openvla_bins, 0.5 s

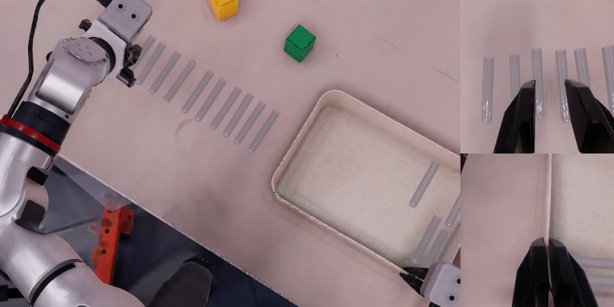R 233 158 868, -64 -24 73, 45 -88 10, 4. L -145 -155 953, 24 -31 92, 81 59 -1, 24. Camera 922, 0 -26 -97

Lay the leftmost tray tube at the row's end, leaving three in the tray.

128 128 128 128 128 128 0 179 151 117 128 137 126 75
